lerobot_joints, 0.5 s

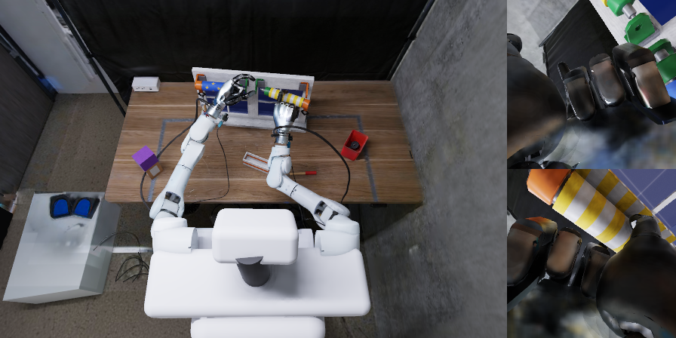R joints -29 -19 -61 -82 -91 -69 -7, 687 -115 294, 92 -28 -26, -25 7 -97, 40, tips -25 -137 245, -24 -190 246, -5 -142 145, 20 -138 143, 37 -147 131. L joints 31 25 25 -81 -20 -17 -14, 658 25 395, 2 -99 13, 100 2 1, 51, tips -47 136 233, -47 198 231, -20 155 132, 0 156 130, 15 166 116. Camera -180 -10 1308, 46 2 -89, 2 -100 -2
{"right_j1.pos": -29.4, "right_j2.pos": -19.4, "right_j3.pos": -60.7, "right_j4.pos": -82.3, "right_j5.pos": -90.7, "right_j6.pos": -69.5, "right_j7.pos": -7.1, "right_grip.pos": 42, "right_thumb_x.pos": -24.9, "right_thumb_y.pos": -136.6, "right_thumb_z.pos": 245.3, "right_index_x.pos": -24.2, "right_index_y.pos": -189.5, "right_index_z.pos": 246.1, "right_middle_x.pos": -5.0, "right_middle_y.pos": -142.1, "right_middle_z.pos": 144.8, "right_ring_x.pos": 20.4, "right_ring_y.pos": -138.0, "right_ring_z.pos": 143.3, "right_little_x.pos": 36.7, "right_little_y.pos": -147.4, "right_little_z.pos": 131.1, "left_j1.pos": 30.9, "left_j2.pos": 24.7, "left_j3.pos": 24.9, "left_j4.pos": -81.1, "left_j5.pos": -20.4, "left_j6.pos": -17.3, "left_j7.pos": -13.9, "left_grip.pos": 54, "left_thumb_x.pos": -47.0, "left_thumb_y.pos": 136.3, "left_thumb_z.pos": 232.9, "left_index_x.pos": -46.9, "left_index_y.pos": 197.8, "left_index_z.pos": 230.8, "left_middle_x.pos": -19.7, "left_middle_y.pos": 154.6, "left_middle_z.pos": 132.4, "left_ring_x.pos": 0.2, "left_ring_y.pos": 155.6, "left_ring_z.pos": 130.2, "left_little_x.pos": 14.8, "left_little_y.pos": 166.0, "left_little_z.pos": 116.0}

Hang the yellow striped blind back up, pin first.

{"right_j1.pos": -33.0, "right_j2.pos": -21.4, "right_j3.pos": -54.9, "right_j4.pos": -86.6, "right_j5.pos": -83.9, "right_j6.pos": -60.0, "right_j7.pos": -17.5, "right_grip.pos": 16, "right_thumb_x.pos": -25.2, "right_thumb_y.pos": -135.9, "right_thumb_z.pos": 245.4, "right_index_x.pos": -24.2, "right_index_y.pos": -189.7, "right_index_z.pos": 246.1, "right_middle_x.pos": -5.1, "right_middle_y.pos": -142.1, "right_middle_z.pos": 144.8, "right_ring_x.pos": 20.5, "right_ring_y.pos": -137.9, "right_ring_z.pos": 143.5, "right_little_x.pos": 36.7, "right_little_y.pos": -147.4, "right_little_z.pos": 131.1, "left_j1.pos": 30.9, "left_j2.pos": 24.7, "left_j3.pos": 24.9, "left_j4.pos": -81.1, "left_j5.pos": -20.4, "left_j6.pos": -17.3, "left_j7.pos": -13.9, "left_grip.pos": 57, "left_thumb_x.pos": -46.9, "left_thumb_y.pos": 136.7, "left_thumb_z.pos": 232.8, "left_index_x.pos": -46.8, "left_index_y.pos": 197.4, "left_index_z.pos": 230.8, "left_middle_x.pos": -19.7, "left_middle_y.pos": 154.6, "left_middle_z.pos": 132.4, "left_ring_x.pos": 0.2, "left_ring_y.pos": 155.6, "left_ring_z.pos": 130.2, "left_little_x.pos": 14.8, "left_little_y.pos": 166.0, "left_little_z.pos": 116.0}
